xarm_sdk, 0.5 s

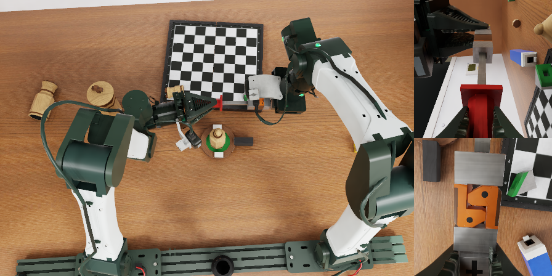R 357 -145 126, 9 22 -97, 100 -1 9, 24. L 363 8 127, 19 -98 0, 10 2 -100, 20. Camera 8 26 895, 33 0 -94, -5 -100 -1
right.set_servo_cartesian([357.1, -145.5, 126.5, 174.8, -12.6, 90.7])
right.set_gripper_position(216)
left.set_servo_cartesian([362.8, 7.8, 126.7, -90.0, 5.6, -169.2])
left.set_gripper_position(180)

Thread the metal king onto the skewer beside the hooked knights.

right.set_servo_cartesian([358.2, -123.0, 128.7, 174.4, -13.7, 90.5])
right.set_gripper_position(0)
left.set_servo_cartesian([362.4, 7.7, 126.7, -90.0, 5.6, -169.3])
left.set_gripper_position(0)
